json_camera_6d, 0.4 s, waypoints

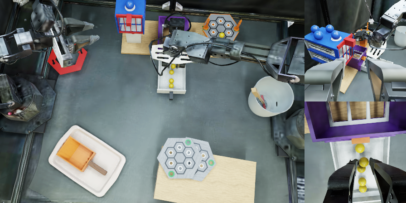R 74 -125 955, 2 14 99, 100 9 -4, 17. L -160 -186 731, 87 -30 39, 42 87 -26, 29. Camera 916, 1 -30 -96
{"right": {"position": [0.074, -0.125, 0.955], "rotation": [0.094, -0.986, 0.139, 0.995, 0.090, -0.036], "gripper": 0.017}, "left": {"position": [-0.160, -0.186, 0.731], "rotation": [0.259, -0.391, -0.883, 0.418, 0.870, -0.263], "gripper": 0.029}}

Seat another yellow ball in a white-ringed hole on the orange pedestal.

{"right": {"position": [0.100, -0.192, 0.829], "rotation": [0.390, -0.901, 0.189, 0.914, 0.403, 0.035], "gripper": 0.010}, "left": {"position": [-0.160, -0.186, 0.731], "rotation": [0.258, -0.392, -0.883, 0.417, 0.870, -0.264], "gripper": 0.030}}
